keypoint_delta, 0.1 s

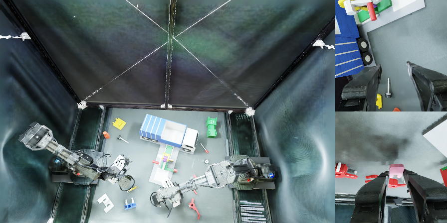R 103 1219 108, 45 87 21, -43 1 90, 20. L -172 1096 218, 53 79 30, -42 55 -72, 40. Camera 1257, 3 90 44, 100 -3 0

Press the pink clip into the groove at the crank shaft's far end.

R500498500496501508503501495 L500500500498503497502498503
